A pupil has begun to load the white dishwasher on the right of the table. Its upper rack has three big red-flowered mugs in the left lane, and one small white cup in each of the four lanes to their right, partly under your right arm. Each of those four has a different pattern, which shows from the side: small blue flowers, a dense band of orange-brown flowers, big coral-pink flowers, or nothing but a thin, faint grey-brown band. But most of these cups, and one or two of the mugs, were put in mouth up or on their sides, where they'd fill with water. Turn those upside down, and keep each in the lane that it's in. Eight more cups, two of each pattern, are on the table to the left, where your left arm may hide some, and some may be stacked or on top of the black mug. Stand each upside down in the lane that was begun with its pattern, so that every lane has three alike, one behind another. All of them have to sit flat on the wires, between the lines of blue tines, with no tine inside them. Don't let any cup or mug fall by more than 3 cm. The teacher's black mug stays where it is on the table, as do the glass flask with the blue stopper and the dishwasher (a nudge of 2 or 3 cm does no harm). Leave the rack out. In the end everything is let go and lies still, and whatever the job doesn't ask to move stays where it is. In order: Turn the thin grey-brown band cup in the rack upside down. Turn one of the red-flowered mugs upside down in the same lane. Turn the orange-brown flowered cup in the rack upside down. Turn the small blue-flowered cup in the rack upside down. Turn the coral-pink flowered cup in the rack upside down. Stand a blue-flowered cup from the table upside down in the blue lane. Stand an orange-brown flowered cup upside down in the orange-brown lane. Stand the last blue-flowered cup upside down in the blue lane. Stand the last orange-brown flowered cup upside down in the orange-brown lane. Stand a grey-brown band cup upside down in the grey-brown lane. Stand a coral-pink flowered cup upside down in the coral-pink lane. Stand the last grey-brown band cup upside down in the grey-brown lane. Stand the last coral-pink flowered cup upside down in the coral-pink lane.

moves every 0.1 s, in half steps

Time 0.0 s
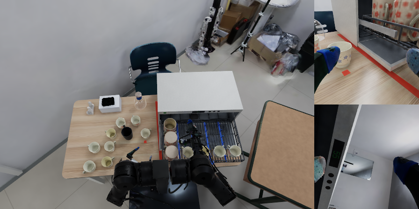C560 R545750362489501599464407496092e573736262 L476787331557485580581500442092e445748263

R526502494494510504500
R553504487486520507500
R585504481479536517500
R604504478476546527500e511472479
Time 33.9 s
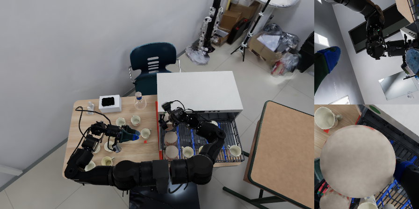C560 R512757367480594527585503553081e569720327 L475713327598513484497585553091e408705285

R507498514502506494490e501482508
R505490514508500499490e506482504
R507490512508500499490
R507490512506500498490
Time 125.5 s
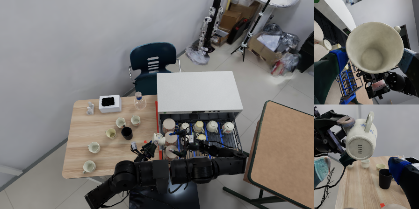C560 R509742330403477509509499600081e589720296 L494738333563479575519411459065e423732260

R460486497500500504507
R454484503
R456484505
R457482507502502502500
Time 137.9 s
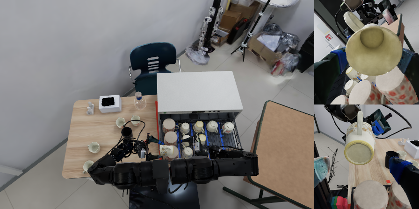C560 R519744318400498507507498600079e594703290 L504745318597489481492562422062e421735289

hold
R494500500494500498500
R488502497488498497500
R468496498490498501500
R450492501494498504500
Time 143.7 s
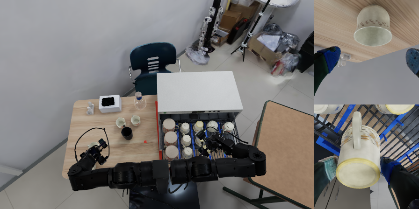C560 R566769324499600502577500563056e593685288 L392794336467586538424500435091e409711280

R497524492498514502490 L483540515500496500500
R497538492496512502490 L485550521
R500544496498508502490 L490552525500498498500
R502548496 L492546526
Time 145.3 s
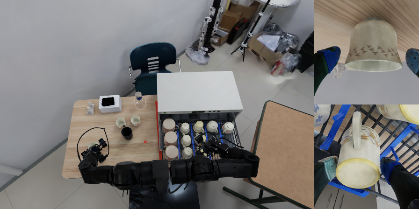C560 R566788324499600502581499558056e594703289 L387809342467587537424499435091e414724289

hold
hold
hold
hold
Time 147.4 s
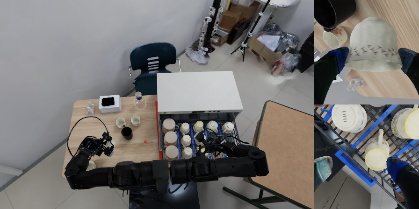C560 R555768323470595512567513573073e591679287 L422781340529591529446541427067e408705281

R396466503523480556500 L647454493485504427490
R393468505523482556500 L651456493485506425490
R389466505522486560500 L657456490487510423490
R387464505522490562500 L657454488487510423490
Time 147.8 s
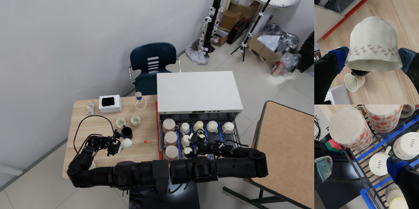C560 R533762324433572520550524583073e592685286 L450772338571567519469555423067e409710283

R387464507522496562500 L657450484487512423490
R387462511520498563500 L659448482487514421490
R397466518516504557500 L647448483493516427490
R408474524515508551500 L635448482496514434490
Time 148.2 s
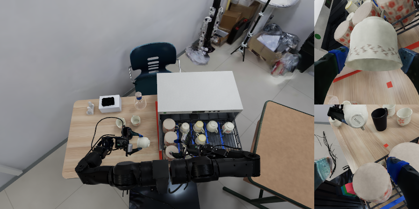C560 R511754327410535528539530587073e594701289 L477762336596526508490560421067e413721288

R430486522512508537500 L603452488499510448490
R451496521509508523500 L577458491499508460490e532552508
R477502515503506510500 L542474497499504478490e520532501
R492502505 L518488497501502490490
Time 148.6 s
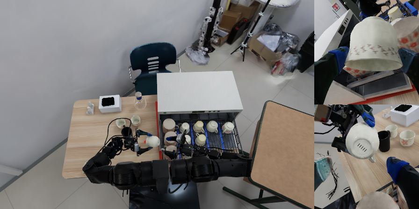C560 R502752330408520533538531587073e592714291 L490756335600505505500561421067e417729290

R502504502 L506498496
L502496498
L502496498
L502496498
L502496500
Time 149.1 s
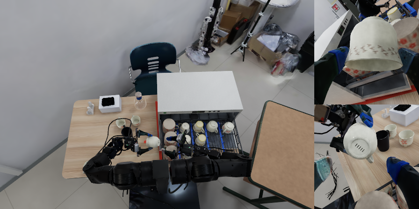C560 R503752331408520533538531587073e592714291 L490756335600505504500561421067e417729290

hold
hold
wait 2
R484500505500500502518
R467500510502500502518
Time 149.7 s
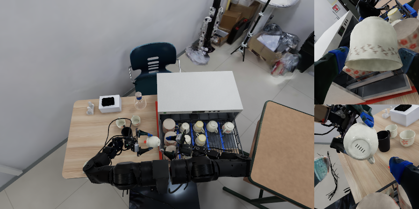C560 R501753331408519533538532587085e591716291 L490756335600504504500561421067e417729290

R459504513502500502511
R461506516
R463508516500500498500
R465508516
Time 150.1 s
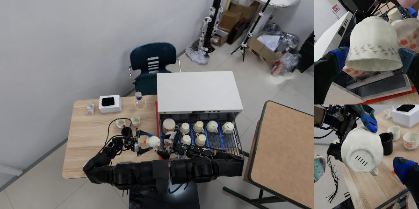C560 R493754333407519533538533587091e587725293 L490756335600504504500561421067e417729290

R475508514
R483510511500500496500
R494506508
R498500504
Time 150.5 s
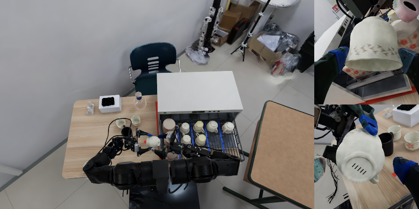C560 R490756334408520533538533587091e585728295 L490756335600504504500561421067e417729290

hold
hold
R502498504
R502498504
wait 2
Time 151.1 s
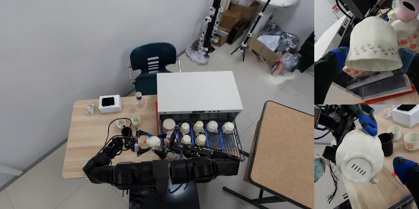C560 R490756334408520533538532587091e585728295 L490756335600504504500561421067e417729290

hold
hold
R500500500500500500460
R500500500500500500460
R500500500500500500460
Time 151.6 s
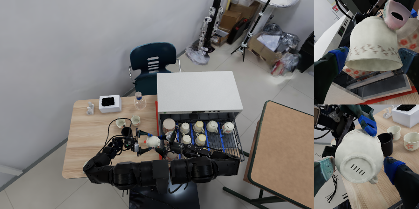C560 R490756335408520533538532587065e585728295 L490756334600504504500561421067e417729290

R500500500500500500460
R500500500500500500460
R500500500500500500460
hold
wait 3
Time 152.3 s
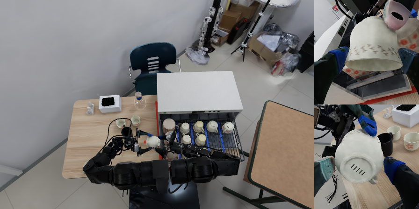C560 R490756335408520533538532587065e585728295 L490756334600504504500561421067e417729290

L498500500500500500525
L498500500500500500525
R524498506504502494490 L478504501500498502521
R548496509509506489490 L458508501500498504505
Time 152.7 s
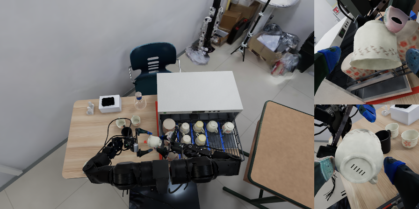C560 R493757335409524534540529587065e587725294 L488755334600503503501561421090e417729289

R575484517513508483490 L426510503498496508500
R587474518515508479490 L406510504498494508500
R599468522512512475490 L415508509498478506500
R599466520508512474490 L435508512498464506500
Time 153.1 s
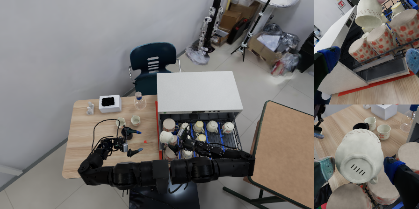C560 R512753340417536544551513585065e593706290 L474755336599504513508561421091e414723286

R603466521504514472490 L460514530490448507500
R605468523502516470490 L473522550481438509500
R605468527500518470490 L478524561473436508500
R605466527498520472490 L478528563469436510500
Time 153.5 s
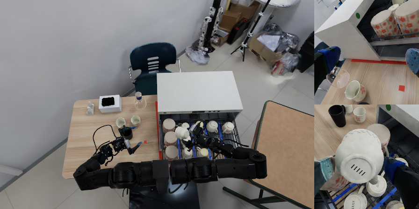C560 R534747344433553552562502578065e592683285 L468758349583513554540553425091e411719281

R607470527494522472490 L472528564467436510500
R611476527490526469490e463426482 L470528564464438506500
R609484525486528469490e467442490 L466528562462438504500
R607494519480528471490 L468526562462438502500
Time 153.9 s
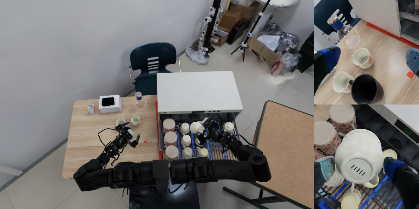C560 R556743349456570557575494566065e586670280 L460765362549536579570537439091e412721281

R591504514477530479490 L466526558462440498500
R579504515481530483490 L464524558462440496500
R561510510483526489490 L461524554462440492500
R549508511486524493490 L461522554465440490500
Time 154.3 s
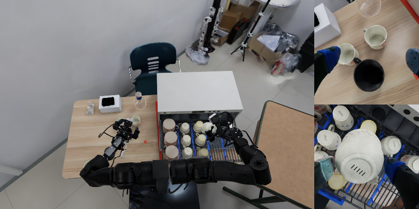C560 R571746349476583550585493552065e587674278 L450772373514559579592522468091e417729286

R549516513484526495490 L451528545465438488500
R559524514478530493490 L451528539467438484500e545542555
R564546506470540492490 L450532525467436482500e543536549
R562562498466546494490 L451536515469434478500
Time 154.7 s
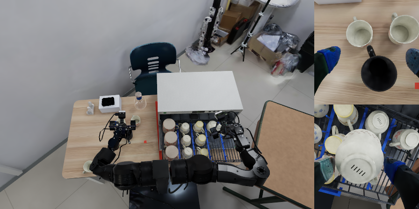C560 R584754350493593537595495530065e593690278 L438780378488578562599508510091e424736296

R545572489466544500490 L464540506477442479500
R533574486470542504490 L470542504483448479500
R517562489478532505490 L483548509489470485500
R510542499488526501490 L489548519496488494500
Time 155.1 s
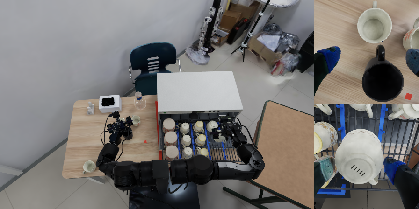C560 R590768346501598518600498504065e594698285 L431789379480585548593500538091e430739301

R504518504496514502490 L497528516e529516512
R498506504 L502510504e518512503
L504502500
L500506496
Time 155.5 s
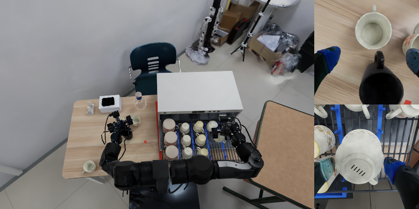C560 R591769347502598518600498501065e594699287 L431790381481585549592498539091e433741303

L498504498
hold
hold
hold
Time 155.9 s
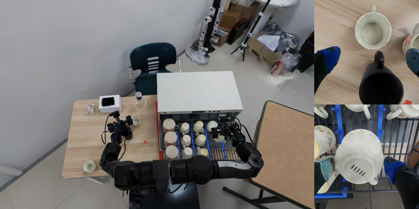C560 R590769347502598517600498501065e594699287 L431790381481585549592499539091e433741303

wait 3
R498510498500498502490 L500520502496498500500
R498518498498494502490 L498542504494498500500
R496524496498494504490 L497542512
R496528498498494504490 L497532520
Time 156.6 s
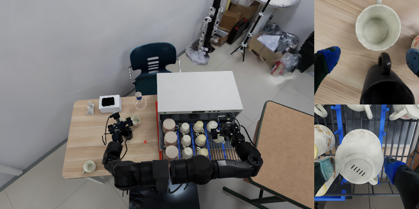C560 R590773347500599517600499504065e594699289 L430798381480587545592500540091e436742305

R496534498 L496526524
R496538500 L497526522
R498540498 L497528522
R500540498 L495530522500498500500
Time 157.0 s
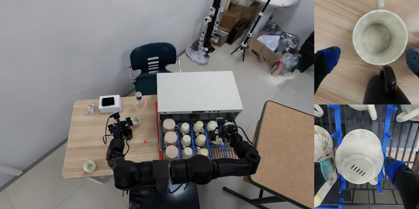C560 R589780347499599516600500505065e594701292 L428805384480587545592500540091e441741311

R500540498 L498518524504500500500
R500540500 L504506526506502500500
R500532498502498502490 L505498520
R502524496e498520498 L503496510
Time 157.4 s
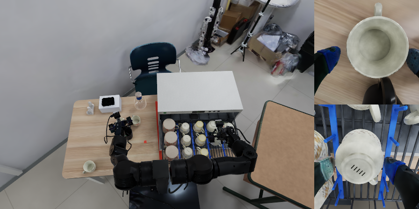C560 R589787347498598517600501505065e593704294 L428808387481586546592500539091e444739315

R502514500e498518496 L502494506
R500510500 L500496504
R500508494 L498496504
R502504496 L498496504
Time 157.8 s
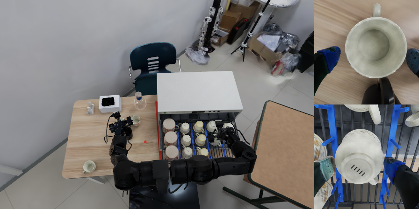C560 R589789348498598518600502505065e593706294 L428807387481586547592500539091e444739315

R502504496 L498496504
hold
hold
hold
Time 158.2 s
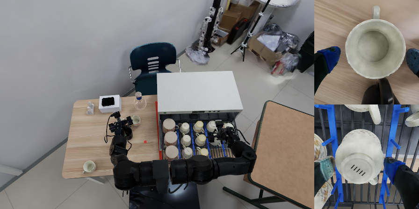C560 R589789348497598518600502505065e593706294 L428807388480586547592500539091e444739315

hold
hold
hold
R500502498500500498528 L500500500500500500460
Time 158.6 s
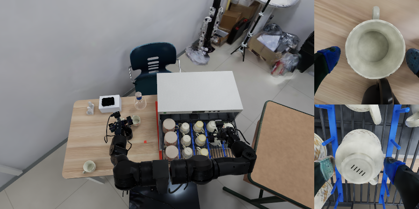C560 R589789348498598518600501506067e593706294 L428807388480586547592500539084e444739315

R500502498500500498528 L500500500500500500460
R498500498500500500523 L500500500500500500460
R498496504502500502505 L500500500500500500460
R498496504 L500500500500500500460
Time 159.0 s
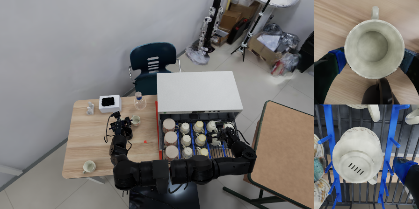C560 R590789347499599517600500506091e593706293 L428807388480586547592500539066e444739315

R498496504 L500500500500500500460
R498496504
R500482500 L502478504504502500490
R502468498 L503456508506504500490
R504448498502500498500 L508444506513512513490
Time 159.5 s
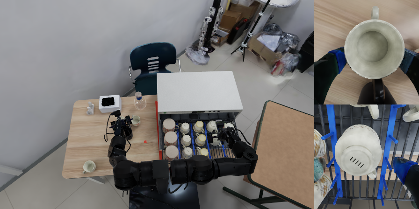C560 R590786346498599517600501506091e594704292 L430801390481584551593499537067e442740312

R500438498 L508444497517518523490
R498444496510482495500 L521450485524528538490
R494456496517464491500 L523454479531532548490
R486464507525448488500 L525456480535536552490
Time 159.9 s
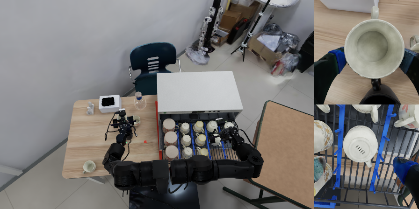C560 R589775347499596527597495522091e594697287 L434789389471565570596520521067e436743302

R481468519529440486500 L521454479537536552490
R470472526533438486500 L517450479541536555490e486512441
R466472530535438486500 L519448479541538555490e490510443
R456474529537438488500 L523450477539540553490
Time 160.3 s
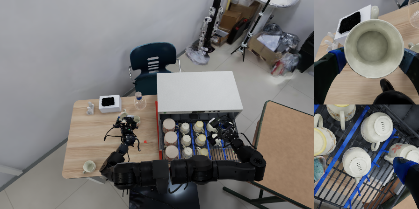C560 R583768354492586550577474558091e594692284 L440777386475530592586551507067e433744292

R454472531539438490500 L526450476539542553490
R446474529539440490500 L530446474539546553490
R442474528541444491500 L532444474537548552490e484492463
R432474522544444495500 L536444470537550552490e484492465
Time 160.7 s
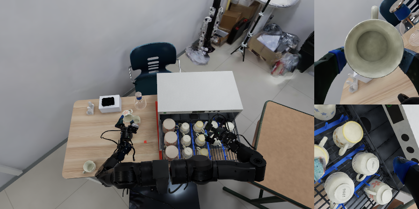C560 R571761361472569567546449573091e594692284 L448766382504498600563578499067e428742286

R425476519546444499500 L536446466537548548490
R421476511546446501500 L545450461535552550490
R421474507548448503500 L547448459535554550490
R420474495550448509500 L551448453533556548490e477478491
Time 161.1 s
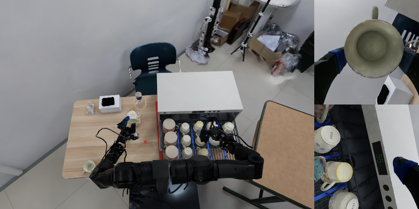C560 R554754363443542571520424562091e594696287 L459757373545483587533594502067e423738284

R417474487549448513500 L555446449533558546490e480480493
R419476475547448515500 L560448442533558542490
R420474469545446517500 L568456434531562544490
R422476459541444521500 L573456426529564542490
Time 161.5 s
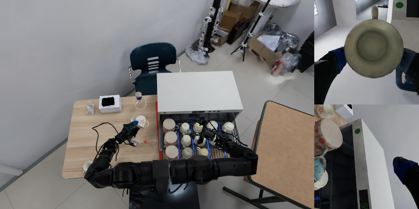C560 R537748357415512552511408538091e593705292 L472749360582487555506599514067e419733284

R423472451539442522500 L575458421530566540490e485480511
R424472439531436520500e485562521 L578464411528568538490e493488514
R426470433527432518500e481562521 L580466407526568534490
R436476428513436509500 L578470407522566529490
